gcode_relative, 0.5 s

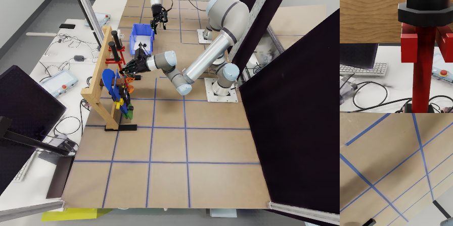R 516 74 306, -18 79 -59, -79 25 56, 87. L 720 503 325, 95 4 -31, 4 -100 -1, 13. Camera 453 1085 914, -2 -47 -88, -100 -1 3

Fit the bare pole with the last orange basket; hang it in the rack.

T1 G91 G1 X0.0 Y0.0 Z0.0 A0.0 B0.0 C0.0 S87.6
T2 G91 G1 X1.9 Y-0.4 Z-5.4 A0.1 B0.5 C0.5 S0.0
